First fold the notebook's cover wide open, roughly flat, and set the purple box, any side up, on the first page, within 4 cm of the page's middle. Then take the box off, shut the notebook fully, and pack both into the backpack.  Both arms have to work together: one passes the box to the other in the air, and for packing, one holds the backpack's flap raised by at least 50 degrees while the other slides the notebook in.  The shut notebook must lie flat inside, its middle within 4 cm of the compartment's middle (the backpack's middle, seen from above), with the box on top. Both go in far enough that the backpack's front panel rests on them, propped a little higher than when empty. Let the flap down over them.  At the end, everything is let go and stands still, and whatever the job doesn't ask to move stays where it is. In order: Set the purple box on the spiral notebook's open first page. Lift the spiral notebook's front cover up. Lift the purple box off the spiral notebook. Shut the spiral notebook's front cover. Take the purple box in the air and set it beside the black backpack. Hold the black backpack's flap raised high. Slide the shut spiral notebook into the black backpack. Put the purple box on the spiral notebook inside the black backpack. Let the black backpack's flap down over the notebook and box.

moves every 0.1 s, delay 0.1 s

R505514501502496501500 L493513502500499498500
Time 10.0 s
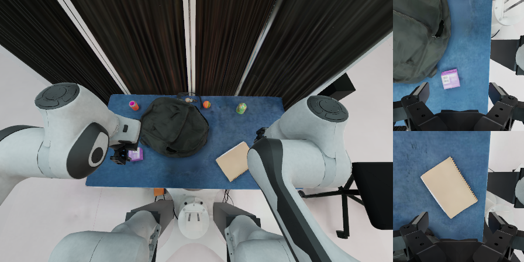C569 R560643281501600496500496400085e557554166 L437640286500600498495498400085e431555169

R511528503504492501500 L486526504500497496500
R515537503505490502500 L482536504500497495500
R519546501505489502500 L478546504500496494500
R521549501505488501500 L477550505499497494500
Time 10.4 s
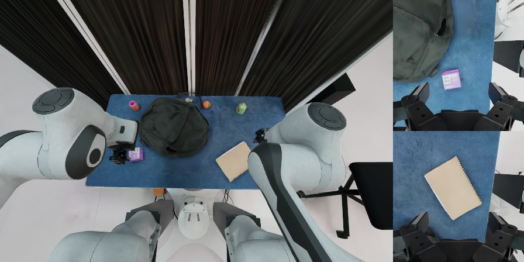C569 R563650282499600502507502400085e558554167 L433646287504600501498501400085e431554171

R520548501505488500500 L478548506499497494500
R520549502504487500500 L479548506499497494500
R521549502504486500500 L479549507499497494500
R520547502504487500500 L481547507499497493500
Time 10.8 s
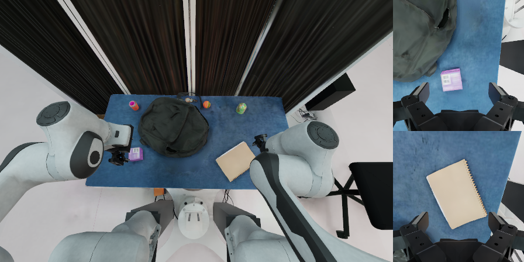C569 R567661283496600508517509402085e559553169 L427657288508600502502502400085e430552176

R521548503504487500500 L480548506498496493500
R520550503504487500500 L479549506498496493500
R519548502504487500500 L480547506499496493500
R518550502504487501500 L479549506499497494500
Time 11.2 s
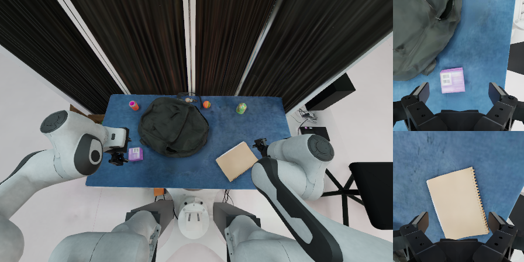C569 R574675285493599515530516406085e563550179 L421670290515599503506502400085e428549188

R516549503504487501500 L479549506499497494500
R514547503503488501500 L481547506499497494500
R510536502501491501500 L487536505498498496500
R509532502501493500500 L489531505498499497500
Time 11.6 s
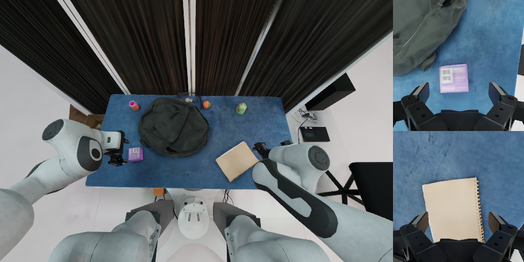C569 R578686285490598519540522411085e568548191 L415681291521598504510502401085e426547199

R508527503501494500500 L491526507499499498500
R508524504502494500500 L491524508499499498500
R509521503501495499500 L491523507499499498500
R509518503501495498500 L492521506
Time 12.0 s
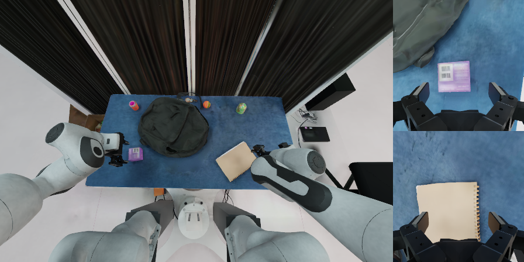C569 R579693286487597521545525414085e572548201 L413687291523597504512501401085e425547207

R509516503500496498500 L492519506
R509514503500497498500 L493518506499500499500
R509514503500497498500 L494517505
R509513502500497498500 L493517505
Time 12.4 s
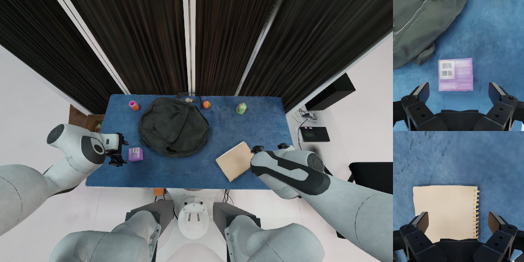C569 R581697286485596523548527417085e575548207 L411691292525597504513501401085e425547213

R508511502500497497500 L494515504499500500500
R507508501499498497500 L495513504
R506505501499499497500 L497511503
R506503500499500497500 L498509503
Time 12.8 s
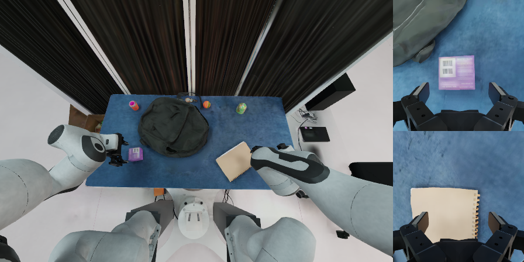C569 R581699287484596523550528418085e576549211 L410692292526597504514501401085e425547216

R507503499 L498508503
R507503499 L498507503
R506503498 L498507503
R506503499 L498508503
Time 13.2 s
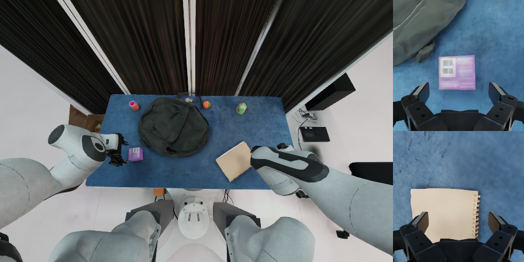C569 R581699287484596523549528418085e576549211 L410693293526597504514501401085e425547216

R505502499 L498508502
R505502499 L498508502
R505502499 L498508502
R505502499 L498508502
R505502499 L498508502
R505502499 L498507502
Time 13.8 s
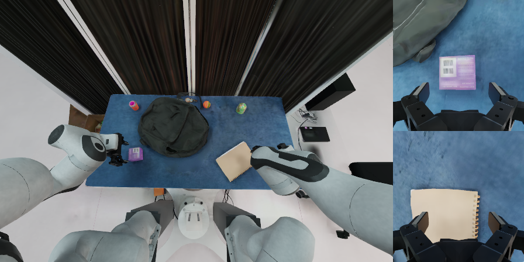C569 R582699287485596523550528418085e576549212 L410693293526596504514501401085e425548217

R504502499 L499506502
R502502499 L499503502
hold
hold
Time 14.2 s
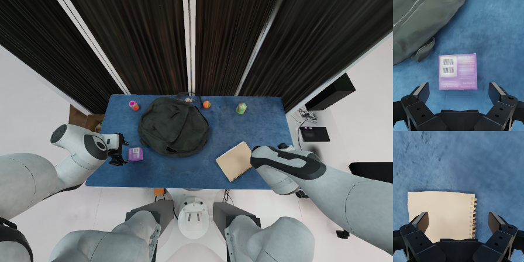C569 R583700287487597522550526417085e574549213 L409695293525597503513500401085e426548220

hold
hold
hold
hold
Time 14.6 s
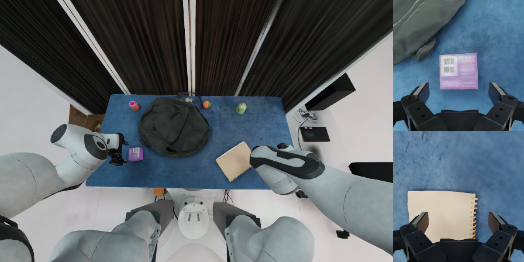C569 R583700287487597522550526418085e574549213 L409695293525597503513500401085e426548220

hold
R501510502 L503513500
R501520505 L505526501500501499500
R500526506e531515532 L506536500
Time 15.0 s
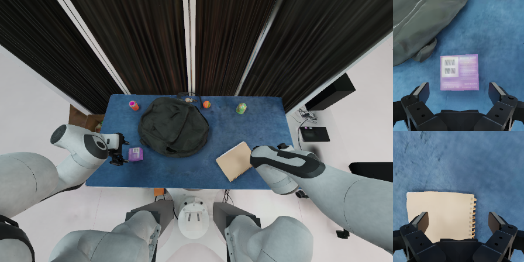C569 R583700287487597522550526417085e575549214 L410695294527596505514501401085e426548222

R496529506e536518535 L505542498498502502500
R492528505e536518531 L503537500497502503500
R488527503500499504500e537518526 L503530502497502502500
R484523503499499506500 L502519503
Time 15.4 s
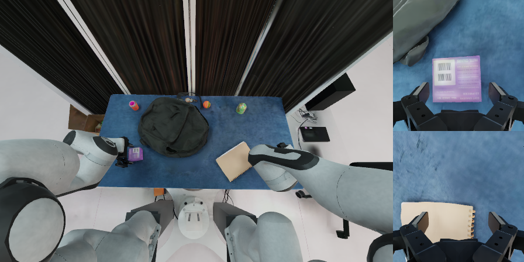C569 R586704289492597523551524417085e577551221 L412705293527596505513501401085e429551232

R482518505499499507500 L501510504
R483513511500496506500 L501504503
R483510516500492505500 L501500503
R481509520499487505500 L502498502501500500469
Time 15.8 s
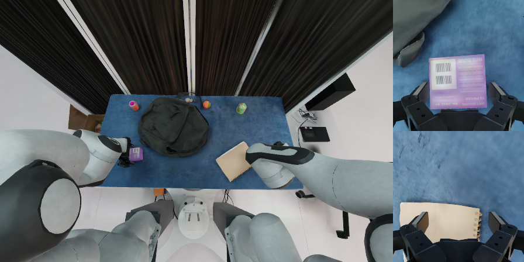C569 R584707292490597523554524419085e580553226 L412709293526597503512500401085e430553238

R479510522498482505500 L502497501501500500469
R479510522498479505500 L502495501501500500460
R479511521498477505500 L502494500500500500460
R479512519497477505500 L503494500500500500460
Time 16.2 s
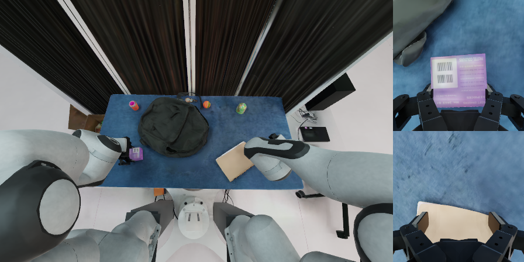C569 R581706300487597521566525429085e578554229 L411709294526597503512500401059e430553238

R478514518497477505500 L503493500500500500460
R477516517496476505500 L503490500500500500460
R475517515496476504500 L503488500
R476517513496478504500 L503477500
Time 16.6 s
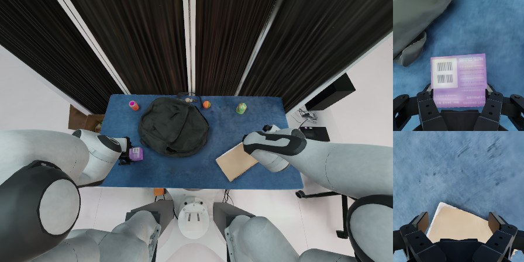C569 R576705308482597517581524446085e578555232 L411709294525597503511500401059e430553237

R477517510496479504500 L503466500
R483517504496484504500 L505452500
R489516499496488504500 L508442498502499497490
R494517495496492503500 L511446494502498496490
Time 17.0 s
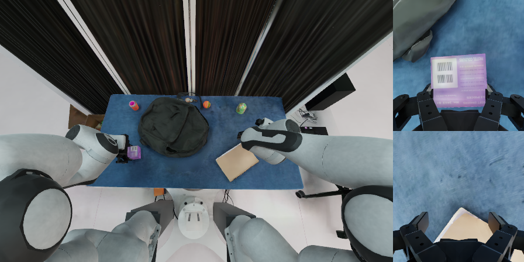C569 R571705314479597514589525463085e579557235 L409702296522597501510499401059e428551230

R497512491496495503500 L512445491502498496490
R499507489496497503500e515504498 L511445488501499497490
R499506488496497503500e514503497 L509454488
R498496487495498502500 L519456491501500498490
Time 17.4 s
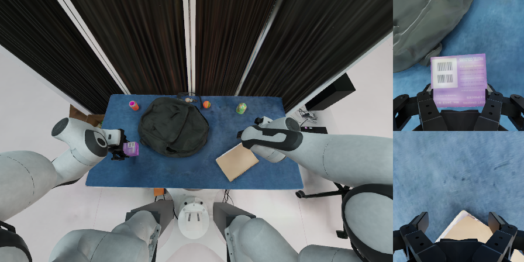C569 R571705315478597513590525465085e579557235 L411690297525597502510500401059e426548218

R497487486495498501500 L529459493501501499490
R491485483494498497500 L540467494500503500490
R486487480493499494500 L546473496500504501490
R482491477492500491500 L547479496499504501490
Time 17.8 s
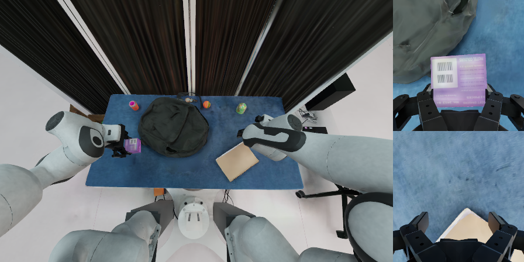C569 R570700315478597512591525467085e577555232 L419680299527596503508501400059e426547208

R477498472491501488500 L548483497499504501490
R475504468490501485500 L548484497499504501490
R475508466490501484500 L548484498499504501490
R484510469491501488500 L535485498
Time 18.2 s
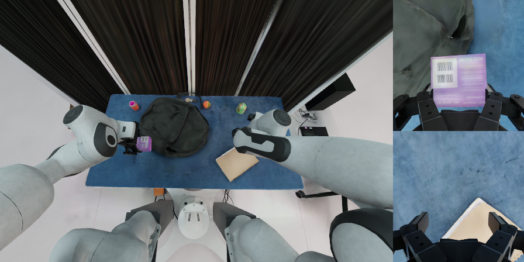C569 R562697313489599507593513466085e568552229 L433678300526597501502500400059e427547206

R486511470491501487500 L535483500500501500490
R487511471491501486500 L537482502500501499490
R486511471491502484500 L541482503500502499490
R488510475492502487500 L535484501
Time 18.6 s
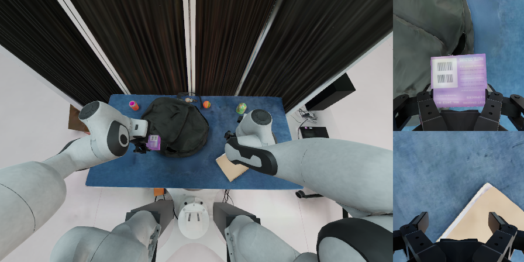C569 R554697308503600501594497466085e563551228 L446675302526597500497501400059e429547206

R490509478493502488500 L531485501500501500490
R495508481493501489500 L525487500
R498509483494501490500e507503508 L522488500499500500490
R500509484494501491500e509504509 L519490500
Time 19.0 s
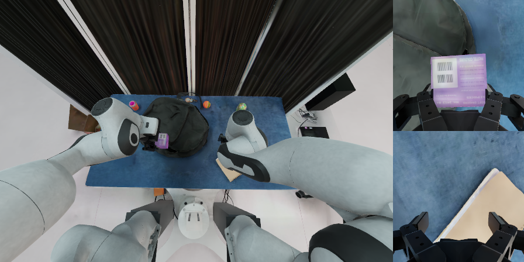C569 R549697305512599497593488466085e560551228 L454673303526597500494502400059e430546206

R500510486495501492500 L516491500
R502511487495501494500 L513492500498499500490
R502512489496501495500 L512493500
R502513489496502495500 L511494500
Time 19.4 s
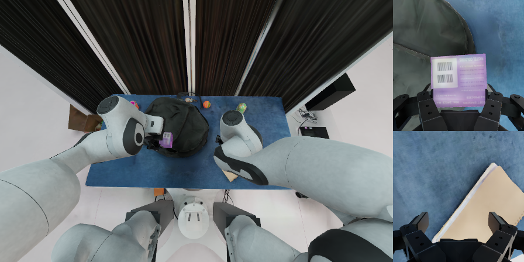C569 R547696303519598495592481466085e560551228 L459672304526596500492502400059e430546206

R500513489496502495500 L511495500498499501490
R498514489495501496500 L511496500
R498514490495501497500e517507517 L508497500
R500514491496501498500e518507517 L505497500
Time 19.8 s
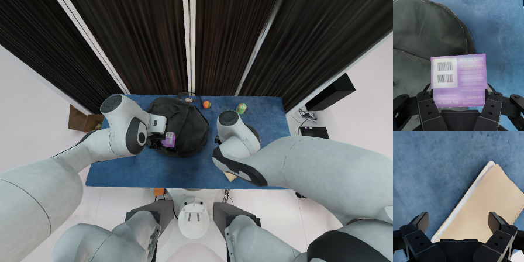C569 R546696302523597494591476466085e559551228 L462671304526596500491502400059e430546207

R502515492496501499500 L502497499
R505515493497501499500 L501497499
R506515493497501499500 L501497499
R505514493497501500500 L501497499
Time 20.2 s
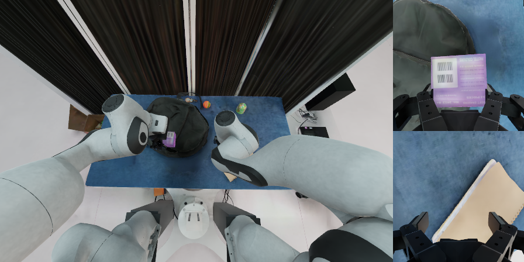C569 R545696301524597494591476466085e560551229 L463671305526597500491502400059e431546207

R504514493497502500500 L501497499
R504513493497502500500 L500498499
R504514493497501500500
R503514493497501500500 L497500499
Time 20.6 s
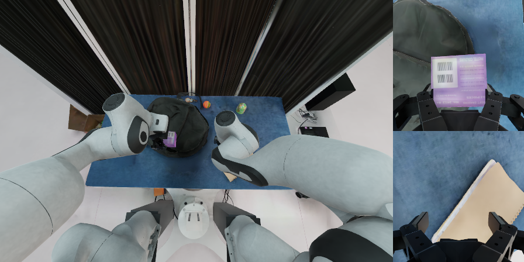C569 R545696302524597494591475466085e560551229 L464670304526596499493501400059e431546207

R503514493497501500500 L496500499
R503514493497501500500 L496500500
R504514493497501500500 L496500500
R504514493497501500500 L496500500
R503513493497501500500 L496500500
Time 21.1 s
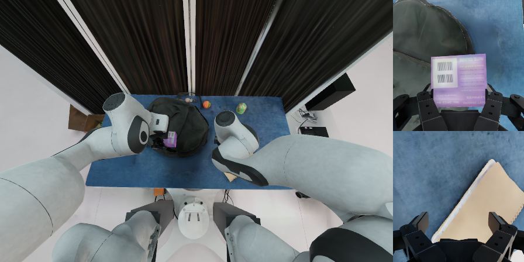C569 R546697301524597493591475466085e560552229 L464670304526596499493501400059e431546207

R502511494497501500500 L496501500
R502510495 L496501500
R502509495 L497501500
R502509495 L497500500
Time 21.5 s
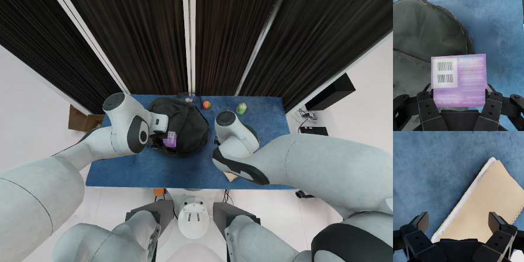C569 R546697301524597493591475465085e561552230 L464670304526596499493501400059e431546207

R502509495 L498500500
R503509495 L498500500
R503509495 L498500500
R502509496 L498500500
R501507497 L498500500
R501506497 L498500500
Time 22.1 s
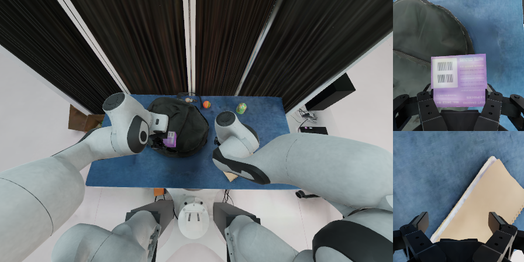C569 R546698300524597492590475465085e562552231 L463670304526596499493500400058e431546207

R501506497
R502505497
R502506497
R502506497
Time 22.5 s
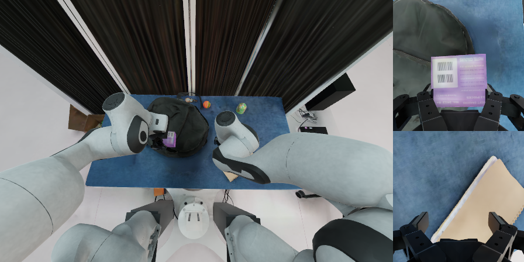C569 R546698301524597492590475465085e562552231 L463670304526597499493500400058e431546207

R502506496
R502506496
R497514487495501501500
R491523478492501502500
R489529476491502503500
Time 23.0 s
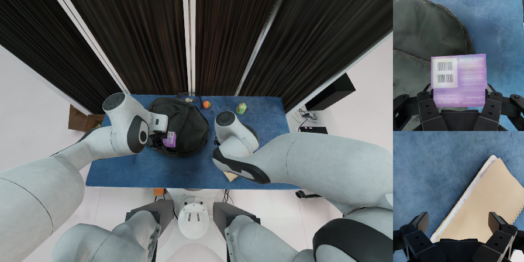C569 R546699299524597490590474465085e563553232 L463670304526597499493500400058e431546207

R489532477491502503500
R492529483493501503500
R496525489495501502500e524517527
R499519494497500501500e520514520
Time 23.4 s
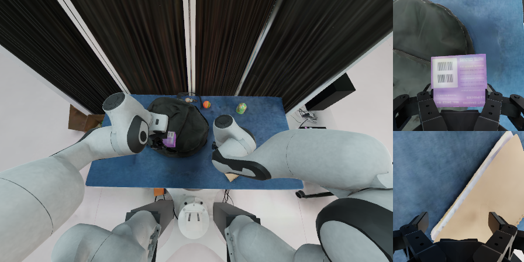C569 R543705294521596483590475466085e567556237 L463670304526597499493500400058e431546207

R501513495
R503509492497501501500
R506506489497501500500
R507504483496501500500
